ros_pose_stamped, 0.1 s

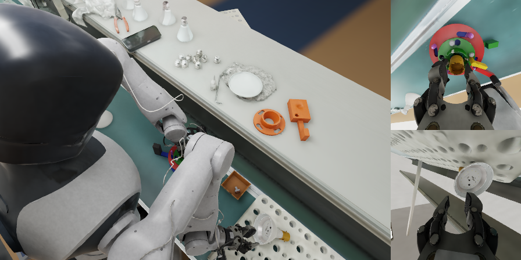R 279 -433 138, 60 -66 -44, 57 75 -34, 36. L 370 15 119, 12 -7 -99, -56 -83 -1, 36. Camera 64 -334 1065, 38 35 -85, 68 -74 0
right_pose: {position: {x: 0.2794, y: -0.4335, z: 0.1384}, orientation: {x: 0.185, y: 0.829, z: -0.304, w: 0.431}}
right_gripper: {position: 0.0363}
left_pose: {position: {x: 0.3699, y: 0.0149, z: 0.1187}, orientation: {x: 0.954, y: -0.291, z: 0.066, w: 0.017}}
left_gripper: {position: 0.0360}

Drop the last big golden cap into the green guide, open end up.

right_pose: {position: {x: 0.2796, y: -0.4333, z: 0.1385}, orientation: {x: 0.184, y: 0.830, z: -0.304, w: 0.431}}
right_gripper: {position: 0.0365}
left_pose: {position: {x: 0.3697, y: 0.0158, z: 0.1078}, orientation: {x: 0.954, y: -0.291, z: 0.066, w: 0.016}}
left_gripper: {position: 0.0000}
